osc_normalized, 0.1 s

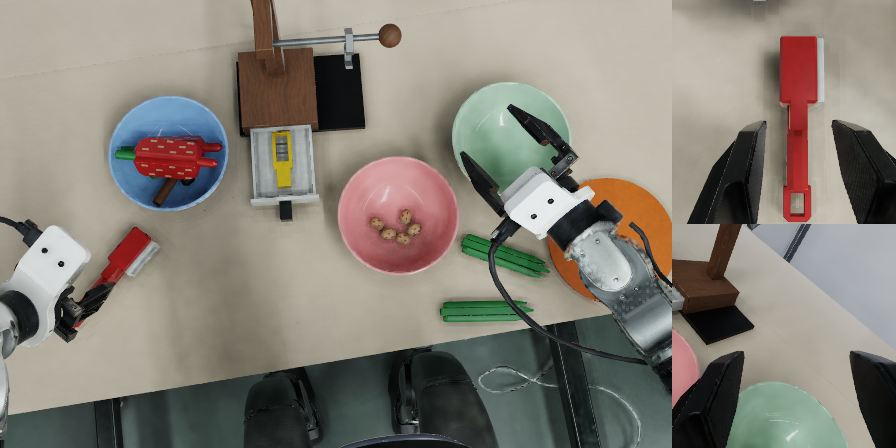R 341 -154 138, 86 49 -18, 51 -72 48, 60. L 263 274 58, 39 -41 -83, -71 -71 1, 36. Camera 146 27 816, 19 -2 -98, -12 -99 0

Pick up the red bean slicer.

[0.000, 0.000, 0.000, 0.000, 0.000, 0.000, -0.48, 0.006, -0.007, -0.046, 0.000, 0.000, 0.000, 0.11]
